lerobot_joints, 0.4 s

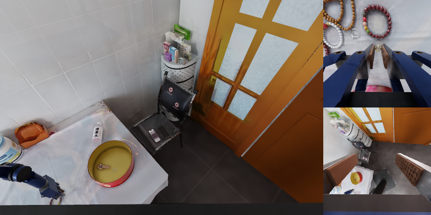R joints 98 -44 -148 -57 -145 -83, 247 -510 760, 55 0 -84, -54 -76 -36, 75. L joints 68 46 -59 81 -17 42, 241 579 41, -1 0 -100, 79 61 0, 15. Torso joints 387. Base. Camera 26 1 1013, 66 1 -75, 0 -100 -1
{"right_j1.pos": 97.7, "right_j2.pos": -43.9, "right_j3.pos": -147.7, "right_j4.pos": -56.9, "right_j5.pos": -144.9, "right_j6.pos": -82.7, "right_grip.pos": 100, "left_j1.pos": 68.3, "left_j2.pos": 45.9, "left_j3.pos": -58.8, "left_j4.pos": 80.6, "left_j5.pos": -17.1, "left_j6.pos": 42.3, "left_grip.pos": 19, "t1.pos": 387.0, "forward.pos": 0.0, "left.pos": 0.0, "turn_left.pos": 0.0}

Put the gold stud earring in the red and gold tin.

{"right_j1.pos": 97.7, "right_j2.pos": -43.9, "right_j3.pos": -147.7, "right_j4.pos": -56.9, "right_j5.pos": -144.9, "right_j6.pos": -82.7, "right_grip.pos": 100, "left_j1.pos": 60.3, "left_j2.pos": 40.1, "left_j3.pos": -73.0, "left_j4.pos": 100.3, "left_j5.pos": -24.9, "left_j6.pos": 18.7, "left_grip.pos": 8, "t1.pos": 387.0, "forward.pos": 0.0, "left.pos": 0.0, "turn_left.pos": 0.0}
